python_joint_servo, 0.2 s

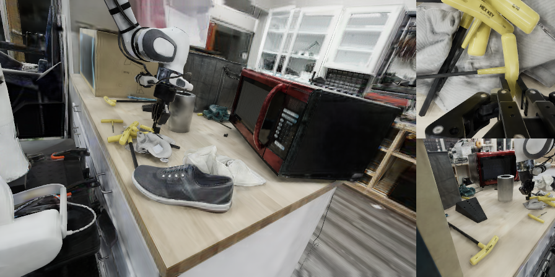R joints 3 6 -2 -140 -7 133 11, 432 -11 29, -20 -9 -97, 10 99 -11, 14. Camera 129 -654 313, 61 70 -38, 79 -59 19
arm.servo_j([0.044, 0.098, -0.036, -2.440, -0.122, 2.322, 0.193])
arm.gripper.move(0.014)

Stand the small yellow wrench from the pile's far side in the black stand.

arm.servo_j([0.062, 0.002, -0.007, -2.435, -0.101, 2.212, 0.216])
arm.gripper.move(0.000)
